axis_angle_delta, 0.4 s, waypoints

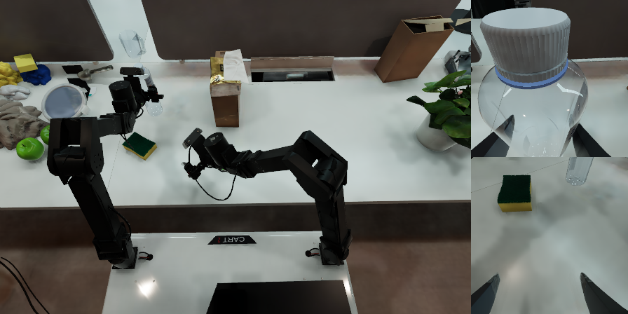R 317 117 66, 49 67 -56, 81 -59 0, 84. L 562 296 143, 94 -7 -32, -7 -100 0, 53. Camera -156 -20 835, 51 -1 -86, -2 -100 0

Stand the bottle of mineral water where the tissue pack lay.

right position: 0.0 -0.1 0.3; rotation: 0.65 -0.56 0.51 0.6; gripper: 8.5
left position: -0.2 0.0 2.4; rotation: 0.00 -1.00 0.04 0.3; gripper: 3.6
